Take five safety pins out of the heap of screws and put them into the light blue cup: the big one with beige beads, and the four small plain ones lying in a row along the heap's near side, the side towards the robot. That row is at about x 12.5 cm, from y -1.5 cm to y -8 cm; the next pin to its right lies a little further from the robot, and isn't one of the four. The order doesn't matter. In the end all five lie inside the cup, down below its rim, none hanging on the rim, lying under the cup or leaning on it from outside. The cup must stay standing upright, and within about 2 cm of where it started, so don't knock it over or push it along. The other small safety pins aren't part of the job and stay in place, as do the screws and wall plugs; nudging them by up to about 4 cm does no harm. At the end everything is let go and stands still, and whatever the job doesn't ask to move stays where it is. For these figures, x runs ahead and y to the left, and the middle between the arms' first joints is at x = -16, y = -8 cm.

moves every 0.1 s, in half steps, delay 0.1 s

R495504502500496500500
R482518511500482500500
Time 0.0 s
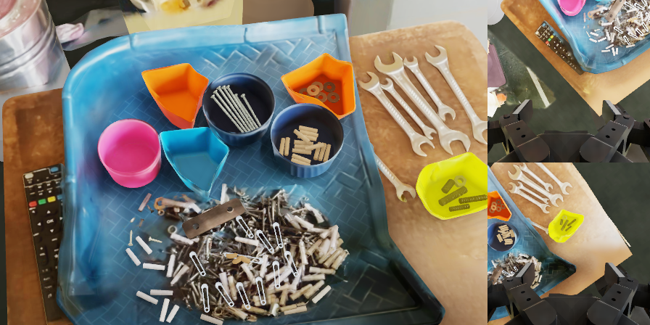C562 R571612327500600500588500452085 L436612302500600500586500450085

R459536522500462500500
R433558528500440500500
R408578528498424499500
R387594522498410499500
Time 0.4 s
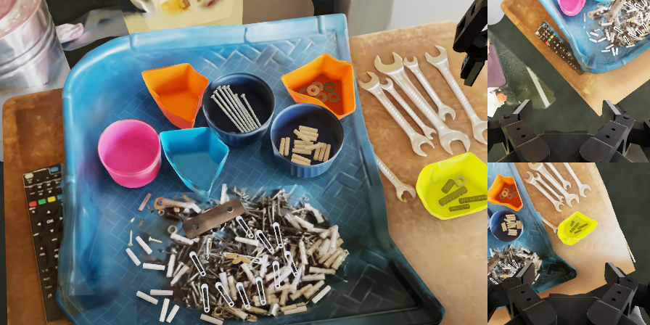C562 R563619332500600501597501477085 L436612302500600500586500450085

R370606510498400499500
R356614493498394499500
R351620472498392499500
R351620453498392499500
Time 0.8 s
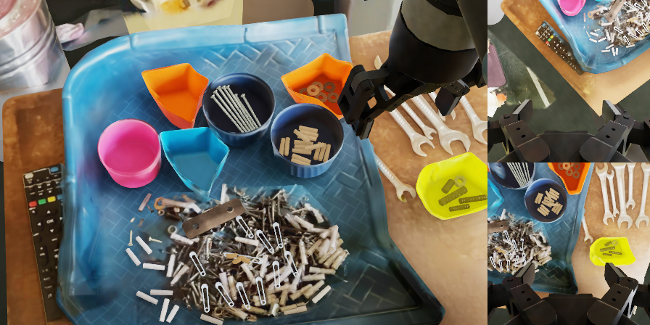C562 R539638333500600501592500539085 L436612302500600500586500450085

R361616435498394499500
R374610423498402499500
R395598417498414499500
R417582423498428499500
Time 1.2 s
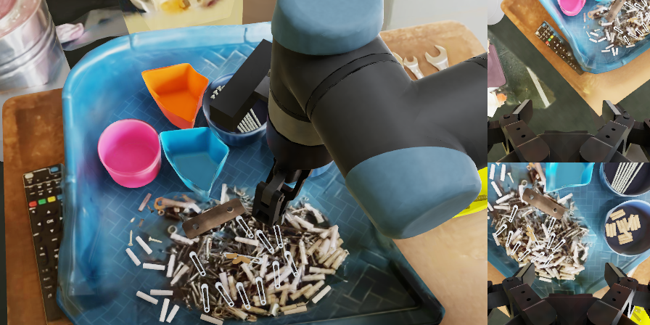C562 R514658323500600500549500587085 L436612302500600500586500450085

R442562436499446497500
R466542457501466498500
R487522476500486500500
R499508491
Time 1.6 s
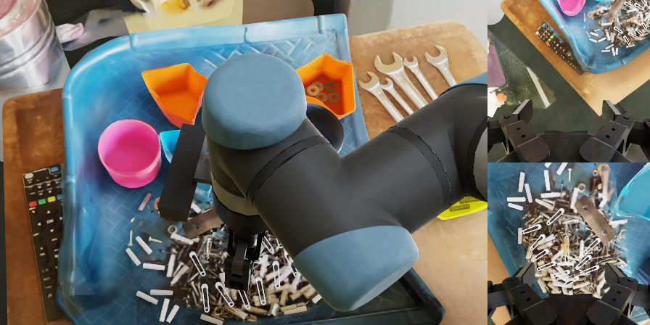C562 R503667313500600501521499598085 L436612302500600500586500450085

R502504494
R504504495
R501504496
R501504496
hold
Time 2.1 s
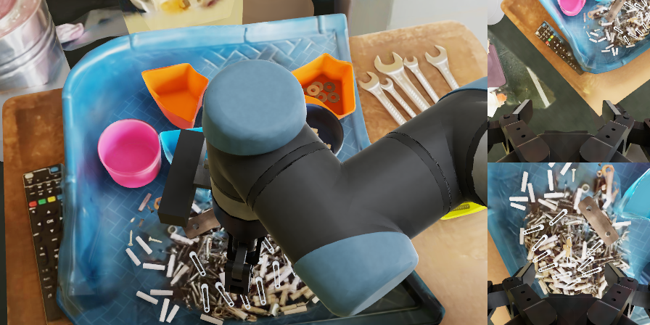C562 R503668312500600500519500598085 L436612302500600500586500450085

hold
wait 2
R503512499500500500460
R503522499500500500460
R502532501498498499460
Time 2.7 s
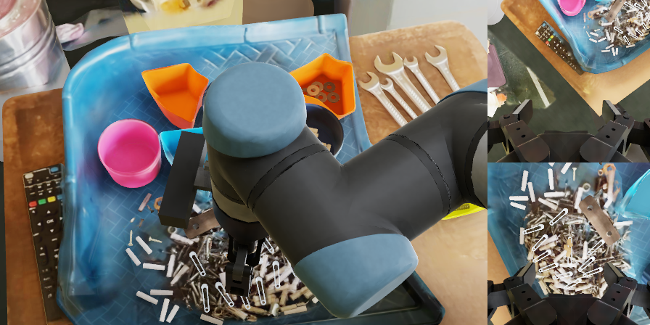C562 R503669312500600500519500598076 L436612302500600500586500450085

R502532501498500499460
R502532501500500500465
R502528501500500500477
R501520503500500500490
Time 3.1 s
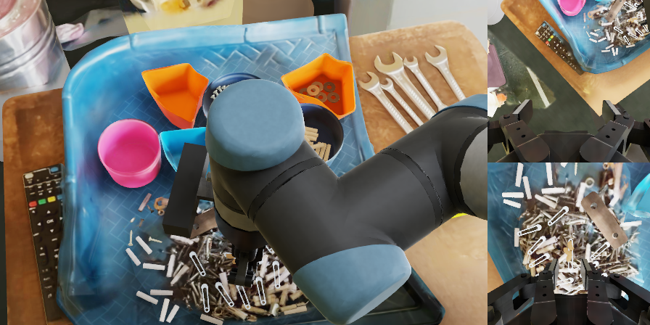C562 R504675312500600500519500598024 L436612302500600500586500450085

R502514501
R502510501
R502508501
hold
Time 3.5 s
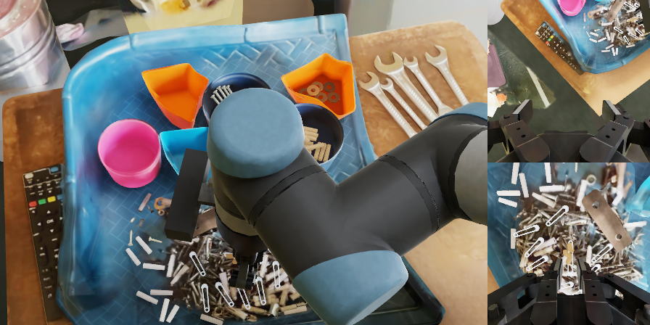C562 R504677312500600500519500598019 L436612302500600500586500450085

hold
hold
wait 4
R500500500500502500481
R500500500500502500481
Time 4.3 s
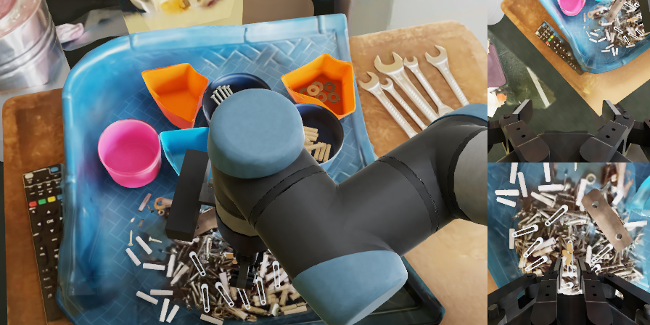C562 R504678312500600500519500598018 L436612302500600500586500450085

R500500500500500500482
R500500500500500500494
R500500500500500500494
R500500500500502500494
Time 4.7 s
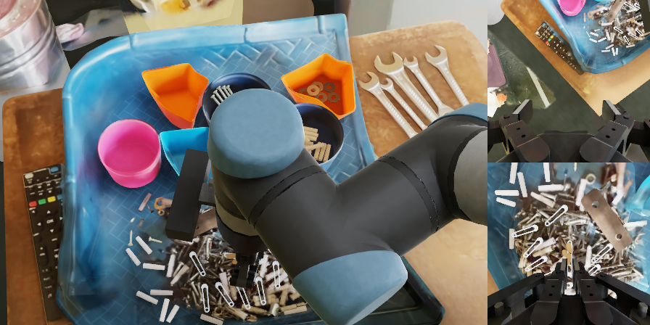C562 R504678312500600500519500598006 L436612302500600500586500450085

hold
hold
hold
hold
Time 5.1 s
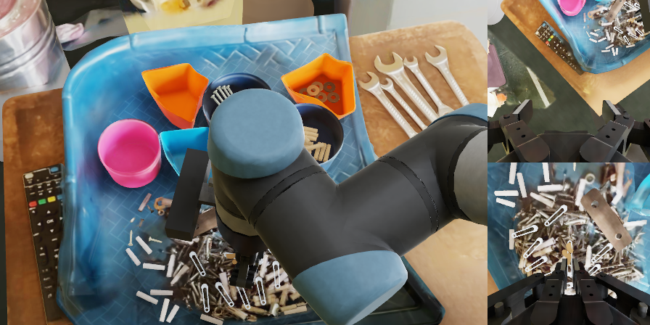C562 R504678312500600500520500598006 L436612302500600500586500450085

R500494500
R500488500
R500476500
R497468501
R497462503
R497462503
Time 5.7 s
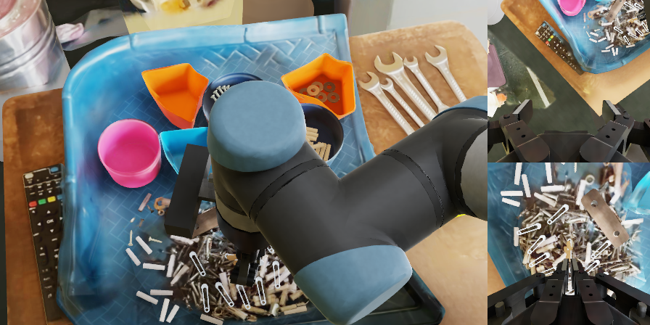C562 R504674312500600499520501598003 L436612302500600500586500450085

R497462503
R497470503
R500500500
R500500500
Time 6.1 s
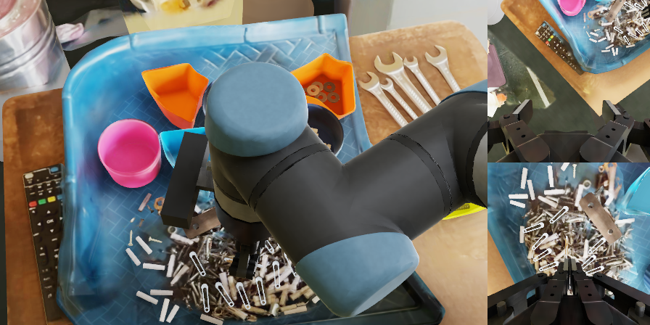C562 R504669312500600499520501598001 L436612302500600500586500450085

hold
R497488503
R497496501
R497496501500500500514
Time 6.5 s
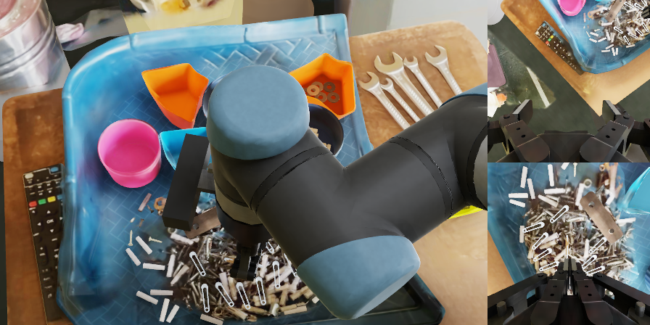C562 R504670312500600499520501598001 L436612302500600500586500450085

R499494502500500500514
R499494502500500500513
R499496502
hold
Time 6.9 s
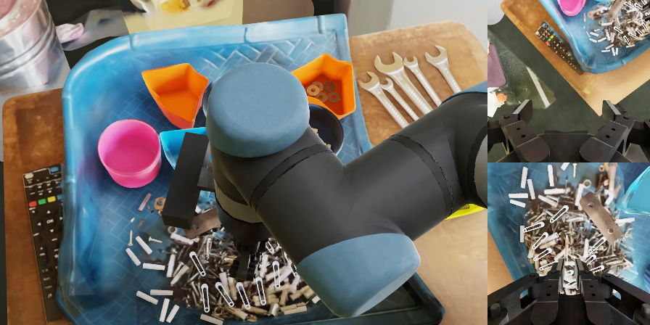C562 R504669312500600499520501598014 L436612302500600500586500450085

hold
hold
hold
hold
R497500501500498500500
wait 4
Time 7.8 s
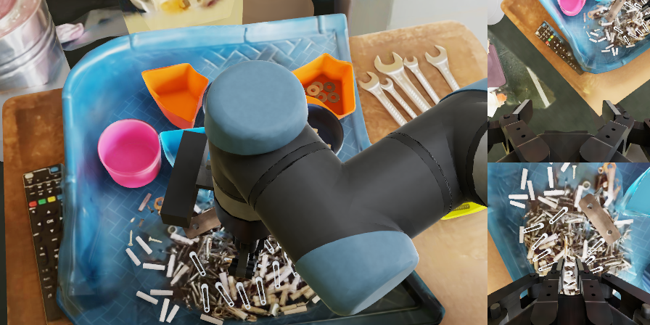C562 R504669312500600499519501598014 L436612302500600500586500450085

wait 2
R494510498500498500506
R491522497500500500506
R491520495500500500506
R496522494
R496526494
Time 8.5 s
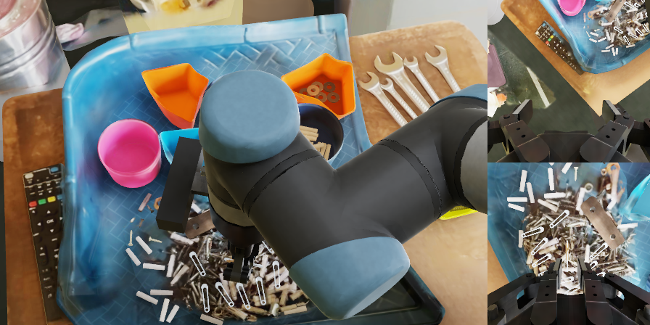C562 R502672312500600500519500598020 L436612302500600500586500450085

R495524496
R497522497
R499522497
R499522497
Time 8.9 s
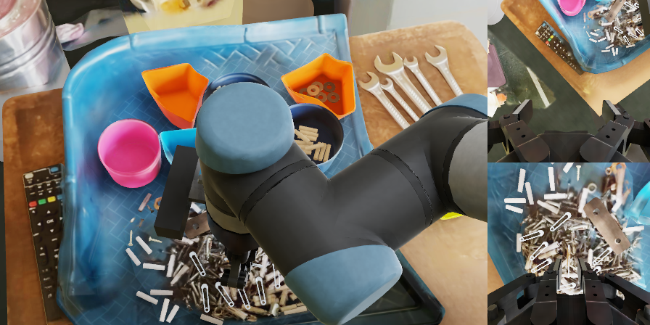C562 R502675312500600500519500598021 L436612302500600500586500450085

R501516498
R501510496
R501508496500502500500
R501504498
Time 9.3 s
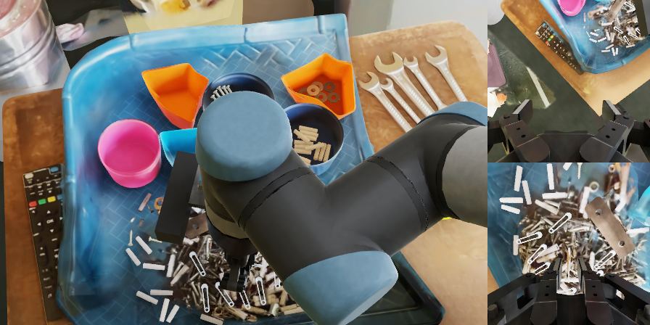C562 R501678311500600500519500598021 L436612302500600500586500450085

R503504499
R503504499
hold
hold
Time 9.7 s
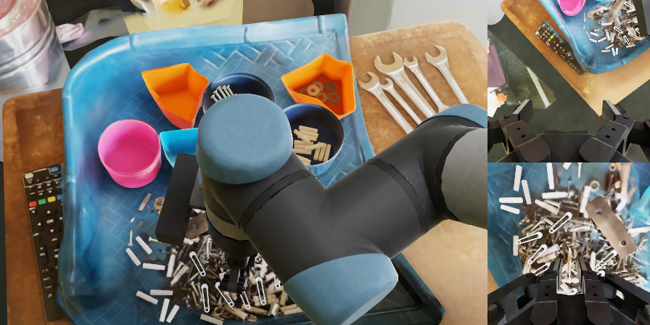C562 R501678311500600500520500598021 L436612302500600500586500450085

hold
hold
R500500500500502500479
R500500500500502500479
R500500500500502500481
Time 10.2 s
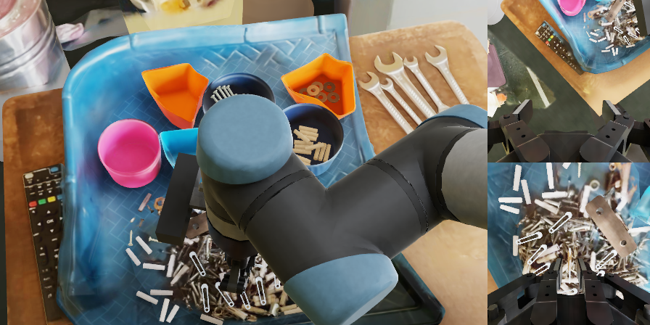C562 R501678311500600500520500598013 L436612302500600500586500450085

R500500500500500500494
R500500500500500500494
R500500500500500500494
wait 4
R500494500
R500488500
R500476500
R499468502
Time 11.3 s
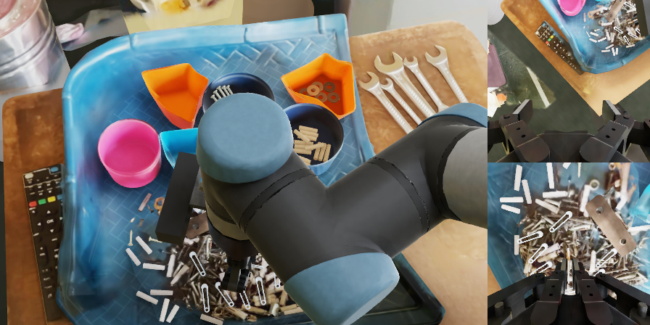C562 R502677311500600499520501598006 L436612302500600500586500450085

R499462502
R497462503
R497462503
R497468503
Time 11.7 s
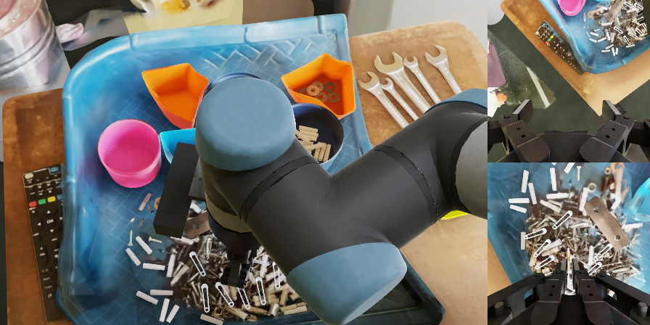C562 R502673311500600499521501598006 L436612302500600500586500450085

R499480502
R497490501
R497494503
R497496503
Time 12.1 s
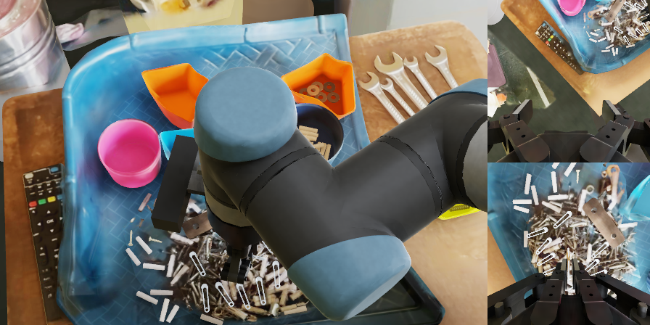C562 R502669311500600499521501598006 L436612302500600500586500450085

R497496501
R497496501
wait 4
R498498506500504500494
R492496516500514500494
R482492534500528500494
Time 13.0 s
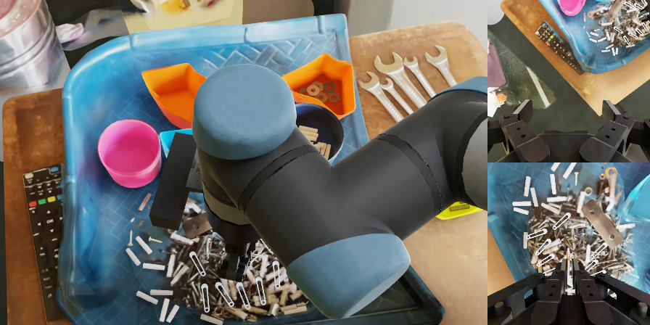C562 R501668312500600500522500598006 L436612302500600500586500450085

R474490550500540500494
R470488564500552500494
R467490571500560500494
R465490577500564500494
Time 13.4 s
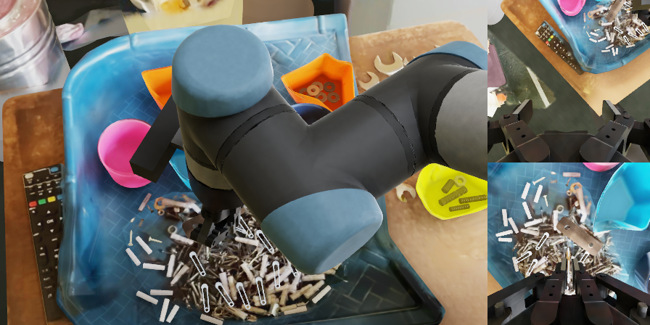C562 R497667319500600500542500591006 L436612302500600500586500450085

R464492579498564499494
R467494577498562499494
R471496571498558499494
R477498560501550498494
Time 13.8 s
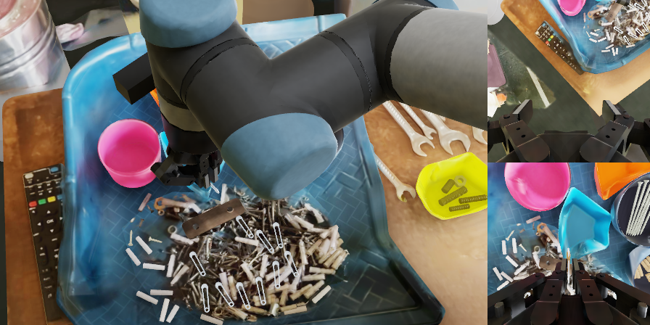C562 R489664335500600500577500563006 L436612302500600500586500450085

R482500547501540498494
R490502530500524500494
R497502514498512499494
R502504505
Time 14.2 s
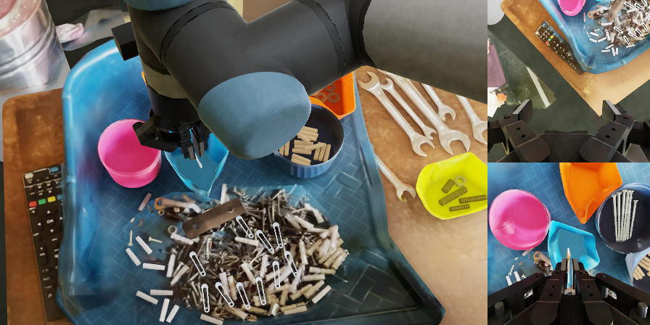C562 R486663342500600501590500544006 L436612302500600500586500450085

R502504501
R502504501
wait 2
R501514503
R501526504
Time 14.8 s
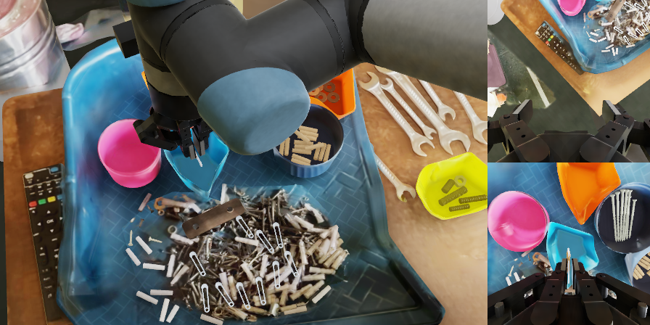C562 R486664343500600500590500543006 L436612302500600500586500450085

R502534507
R502534507
R504534508
R502534505
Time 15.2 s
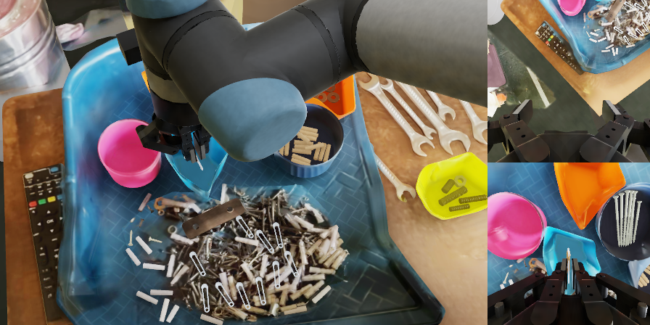C562 R486669344500600500590500543006 L436612302500600500586500450085

R503526503
R502520501
R504516499
R503514499500500500514
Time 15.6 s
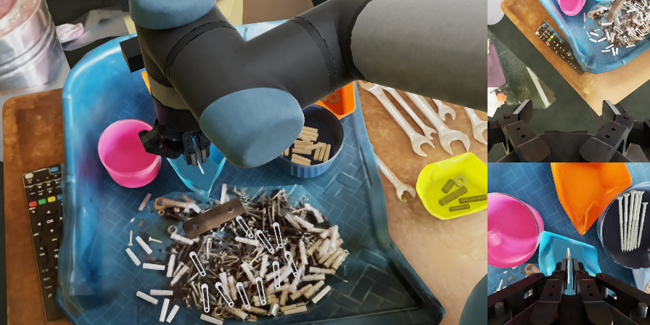C562 R486673345500600500590500543006 L436612302500600500586500450085

R503508499500500500507
R503500499500500500507
R503496499
R503484499
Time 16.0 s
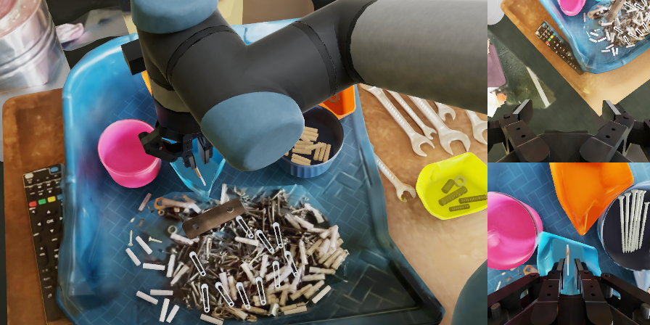C562 R486674345500600500590500543013 L436612302500600500586500450085

R503474499
R503466499
R500464500
R499464502
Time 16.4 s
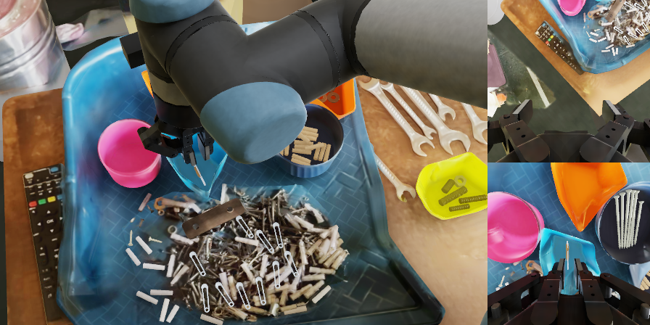C562 R487670344500600500590500543013 L436612302500600500586500450085

R499464502
R499472502
R499482502
R499492502
